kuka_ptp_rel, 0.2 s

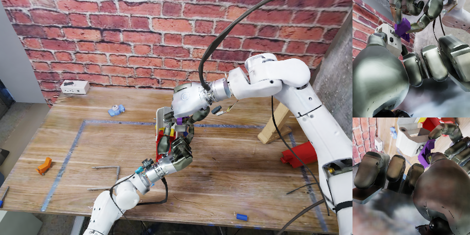R joints 5 -39 -40 -93 -21 63 50, 509 -5 345, 23 16 -96, -9 -98 -18, 12, tips 4 -150 241, 3 -171 244, 12 -136 156, 36 -137 150, 50 -146 133. L joints 59 8 12 -92 -130 49 4, 530 -4 317, 54 -3 84, 2 -100 -5, 34, tips -42 149 229, -41 195 227, -16 150 130, 6 152 125, 21 163 111. Camera 35 -25 880, 68 4 -74, 7 -100 0

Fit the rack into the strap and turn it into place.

R: PTP_REL {A1 0.21, A2 0.46, A3 -0.07, A4 0.87, A5 -0.44, A6 0.47, A7 -0.30}
R: GRIP(0.0)
L: GRIP(0.0)
